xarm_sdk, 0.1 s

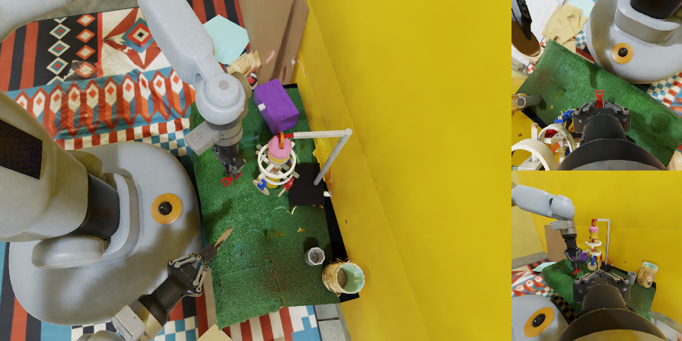R 357 -161 190, 74 58 -34, 62 -78 0, 2. L 408 27 84, -4 -18 -98, -53 83 -14, 19. Camera 422 -247 848, 7 34 -94, 98 -19 0
right.set_servo_cartesian([357.4, -161.2, 190.3, 179.5, -69.8, 38.8])
right.set_gripper_position(17)
left.set_servo_cartesian([408.4, 26.7, 83.9, -172.1, -7.3, -148.4])
left.set_gripper_position(163)

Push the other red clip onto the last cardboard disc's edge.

right.set_servo_cartesian([357.4, -161.2, 190.4, 179.2, -69.9, 39.1])
right.set_gripper_position(0)
left.set_servo_cartesian([409.2, 44.7, 124.0, -163.5, -16.9, -140.4])
left.set_gripper_position(56)
